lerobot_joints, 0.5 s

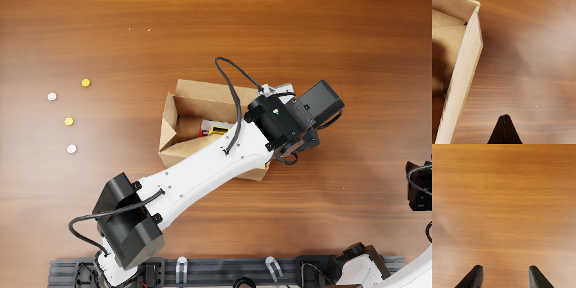R joints -63 52 44 -53 -44 -52, 199 -374 191, 77 2 -64, 1 -100 -1, 35. L joints -56 111 104 -60 -3 -67, 265 -125 184, 25 -29 -92, 15 -93 33, 0. Camera 29 37 896, 30 -1 -95, -1 -100 0
{"right_j1.pos": -62.8, "right_j2.pos": 52.0, "right_j3.pos": 43.8, "right_j4.pos": -53.3, "right_j5.pos": -43.7, "right_j6.pos": -52.2, "right_grip.pos": 38, "left_j1.pos": -55.6, "left_j2.pos": 111.1, "left_j3.pos": 104.2, "left_j4.pos": -60.3, "left_j5.pos": -3.2, "left_j6.pos": -66.8, "left_grip.pos": 0}

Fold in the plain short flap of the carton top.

{"right_j1.pos": -62.8, "right_j2.pos": 52.0, "right_j3.pos": 43.8, "right_j4.pos": -53.3, "right_j5.pos": -43.7, "right_j6.pos": -52.2, "right_grip.pos": 39, "left_j1.pos": -55.7, "left_j2.pos": 109.6, "left_j3.pos": 101.4, "left_j4.pos": -58.3, "left_j5.pos": -3.4, "left_j6.pos": -66.8, "left_grip.pos": 0}
